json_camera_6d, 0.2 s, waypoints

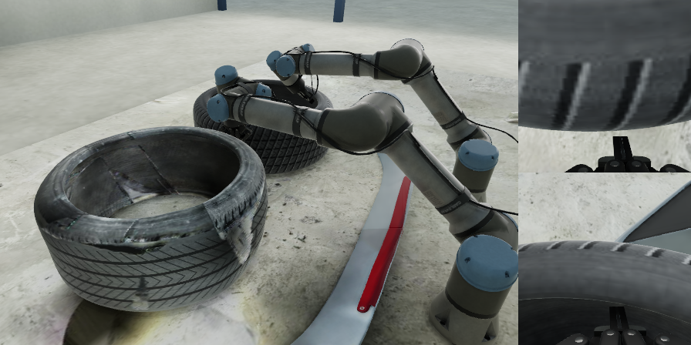R 243 -334 1710, 61 41 68, 48 49 -72, 0. L -76 -109 1400, 11 66 75, 94 17 -30, 0. Camera 788, 0 -86 -51
{"right": {"position": [0.243, -0.334, 1.710], "rotation": [0.631, -0.769, -0.100, 0.484, 0.492, -0.723], "gripper": 0.000}, "left": {"position": [-0.076, -0.109, 1.400], "rotation": [0.324, -0.735, 0.595, 0.939, 0.174, -0.297], "gripper": 0.000}}

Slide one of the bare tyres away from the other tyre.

{"right": {"position": [0.243, -0.337, 1.708], "rotation": [0.633, -0.767, -0.103, 0.479, 0.493, -0.726], "gripper": 0.000}, "left": {"position": [-0.075, -0.109, 1.403], "rotation": [0.319, -0.736, 0.597, 0.941, 0.171, -0.292], "gripper": 0.000}}
